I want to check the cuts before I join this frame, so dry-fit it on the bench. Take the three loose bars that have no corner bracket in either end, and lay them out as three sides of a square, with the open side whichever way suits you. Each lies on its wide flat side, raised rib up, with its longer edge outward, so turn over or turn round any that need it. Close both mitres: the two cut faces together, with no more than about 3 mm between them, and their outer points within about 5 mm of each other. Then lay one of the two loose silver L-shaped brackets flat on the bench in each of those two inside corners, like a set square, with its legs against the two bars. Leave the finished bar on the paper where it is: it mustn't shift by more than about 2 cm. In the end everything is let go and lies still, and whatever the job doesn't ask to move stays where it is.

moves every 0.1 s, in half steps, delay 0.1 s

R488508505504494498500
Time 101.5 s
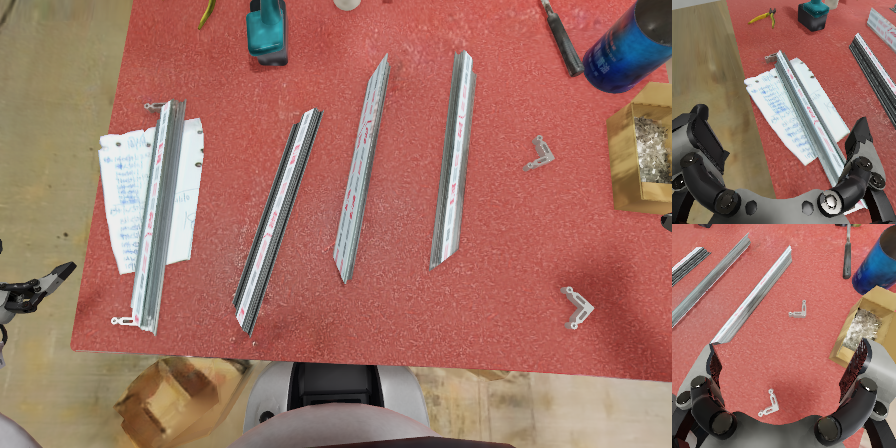C577 R610615287468556577593501538121e627613167 L388643279535526590593503463121e413665172

R479514508506486496500
R463528511507476491490
R455532518511472489490
R445538518513468489486
R441540519513466489491
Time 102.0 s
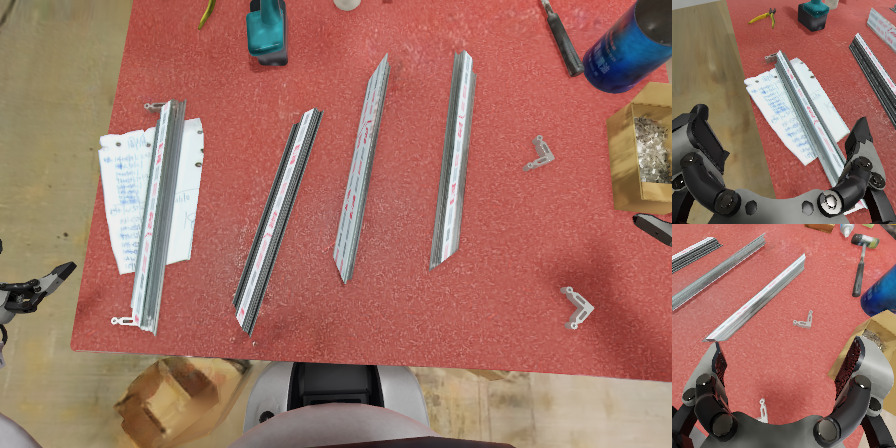C577 R603620290459552575584491553111e627613169 L388643279535526590593503463121e413665172

R441540519513466489487
R441540521513464489492
R443540520513464489488
R443540520513466489492
R443540520513466487487
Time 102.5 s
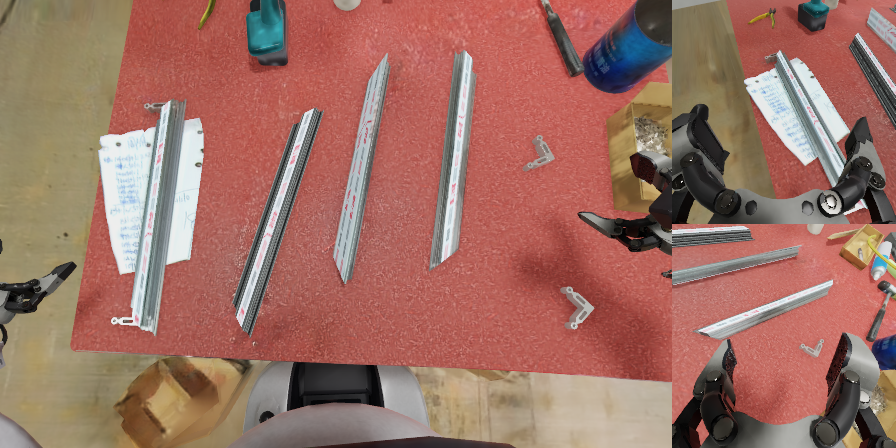C577 R589629295442548566563474573092e630613176 L388643279535526590593503463121e413665172

R443538520513466487491
R443538520513466489488
R443540518513464489492
R443540518513464487488
R441540521513466487491
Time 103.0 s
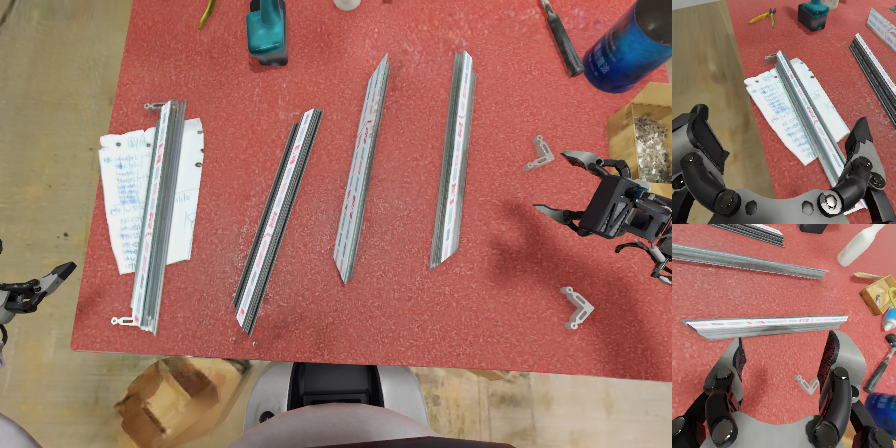C577 R575639300429547553534457584074e632611188 L388643279535526590593503463121e413665172

R441540521513466487488
R443540518511466487492
R443542518511466487490
R443542520513464487494
R441544521513464487491
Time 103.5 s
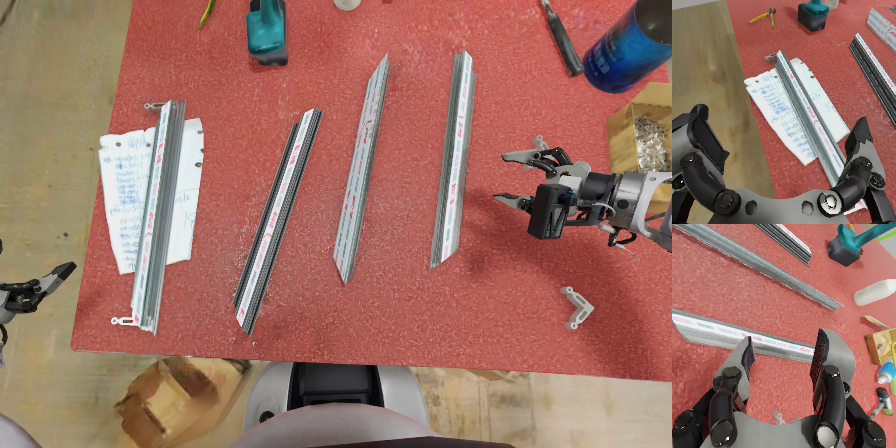C577 R560649305421550535499443582056e631607207 L388643279535526590593503463121e413665172

R443542520513466487494
R443542518513466487486
R443542518513464487489
R441542519513464487493
R441542521513466487500
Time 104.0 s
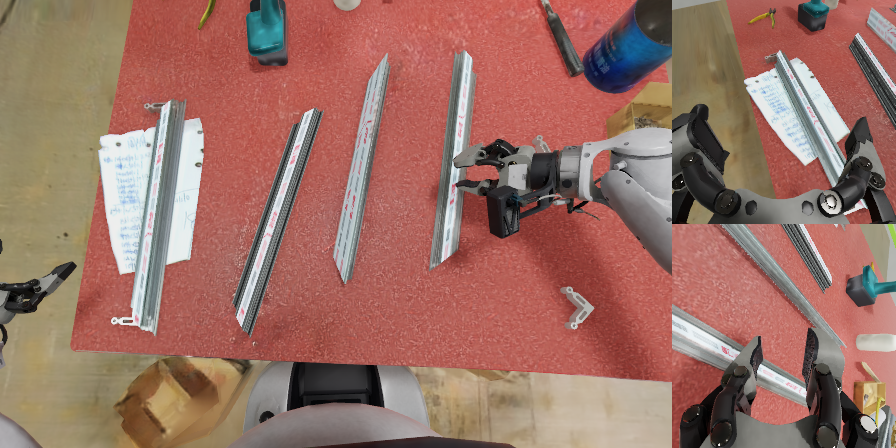C577 R548657309419555519472435570041e625604225 L388643279535526590593503463121e413665172

R441542521513466487500
R443542518513466487500
R443542518513464485500
R443542518515464485500
R441540521515466487500
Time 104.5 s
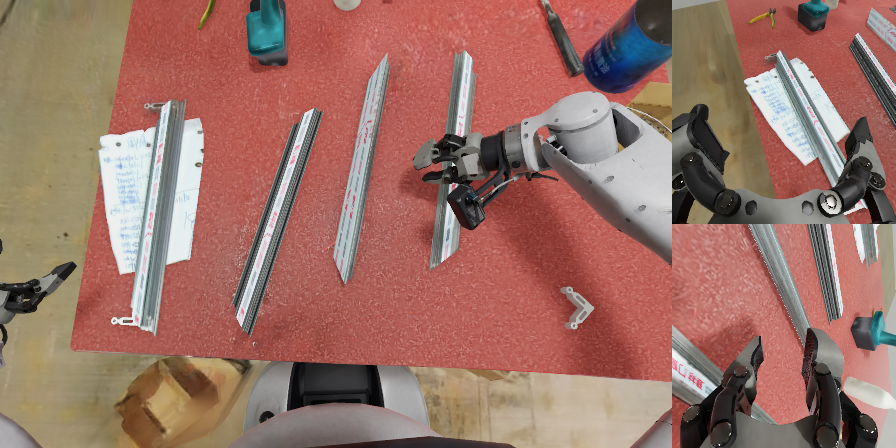C577 R533668315423564500443432546040e612603244 L388643279535526590593503463121e413665172

R447538518511470489500
R465528511507480491500
R471522510507482491500
R475520510508484493500
R475518508506486494500
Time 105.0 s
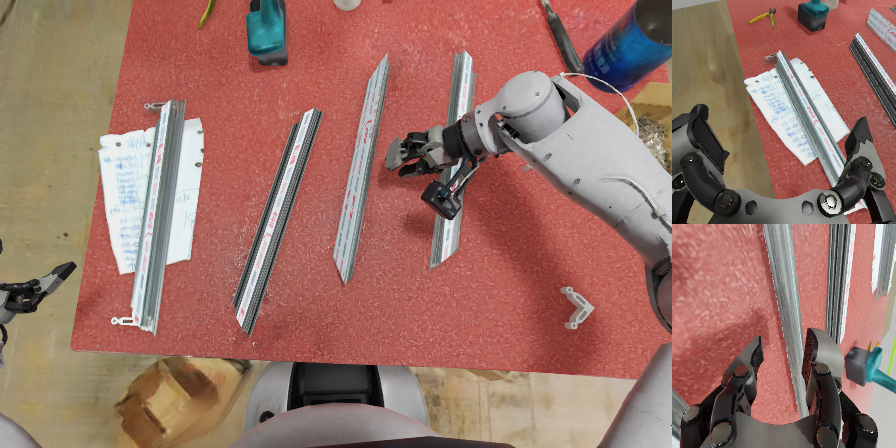C577 R524674318428569492432433529040e600604254 L388643279535526590593503463121e413665172

R480518506504488496500
R486512505504490496500
R488512503504492496500
R490508503502494498500
R492508503502494498500
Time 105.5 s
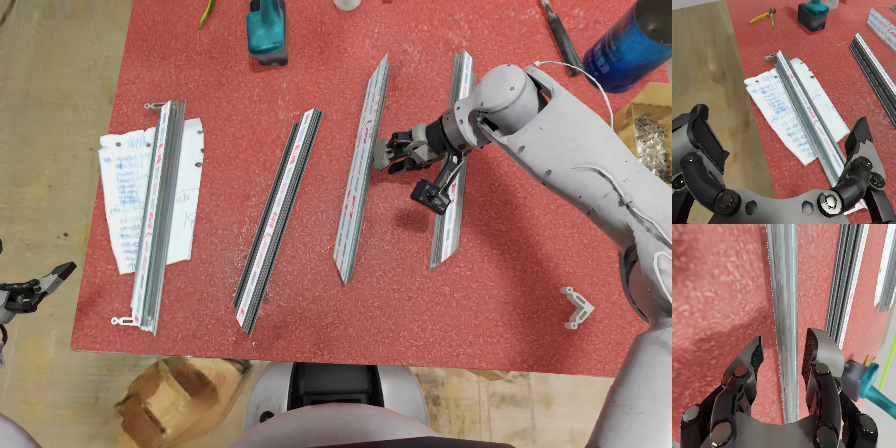C577 R520677319432572488427434520040e593604258 L388643279535526590593503463121e413665172

R492510505502494498500
R492508503502494498500
R492508503502494496500
R496506502
R498504500
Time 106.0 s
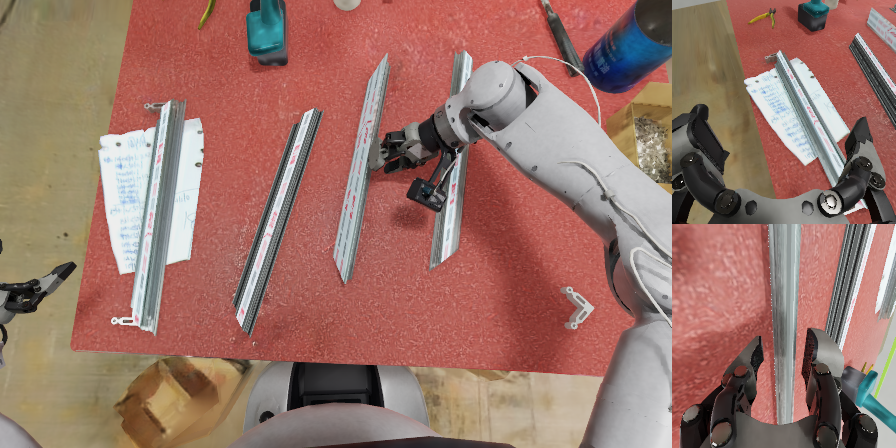C577 R518678320434574486425435515040e590605260 L388643279535526590593503463121e413665172

hold
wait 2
R492512503
R482520505
R484518505
R486514503
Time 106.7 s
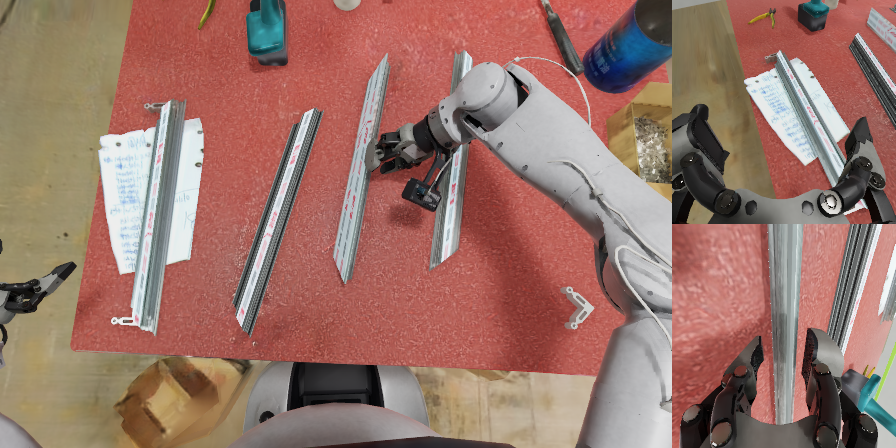C577 R516680321434574486425436515040e587606261 L388643279535526590593503463121e413665172

R488514505
R486514503
R488512503
R492506503
R494504502
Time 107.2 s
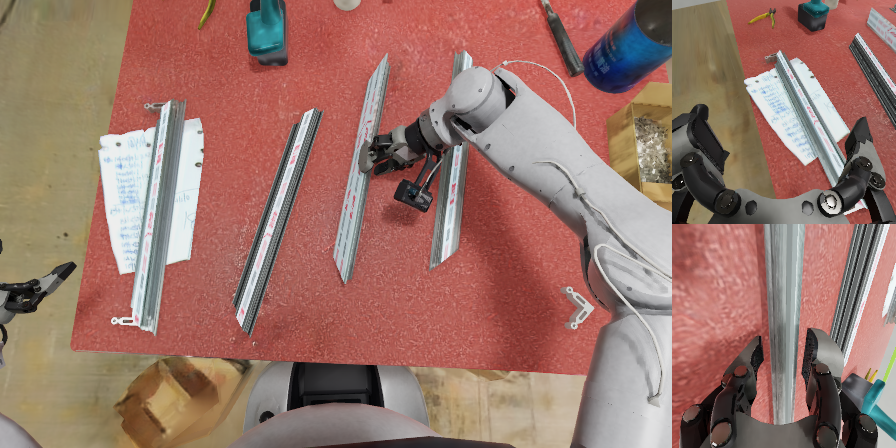C577 R514684321434574486425436515040e584608262 L388643279535526590593503463121e413665172

R496504502
R496504502502502502490
R496502502502502502490
R496504500500500500494
R494504502
